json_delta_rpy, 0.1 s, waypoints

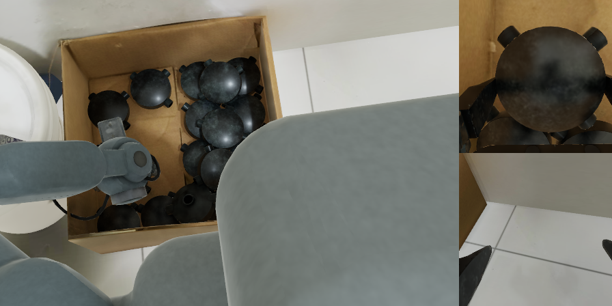R 309 -335 237, 79 21 -57, 26 -97 1, 101. L 310 255 57, 16 13 -98, 16 -98 -10, 89. Camera 36 73 1245, 24 -3 -97, -14 -99 0

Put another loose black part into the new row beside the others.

{"left": {"position": {"x": 64.9, "y": -39.8, "z": 0.0}, "rotation": {"roll": 0.0, "pitch": 0.1, "yaw": 0.0}, "grip": 0.72}}
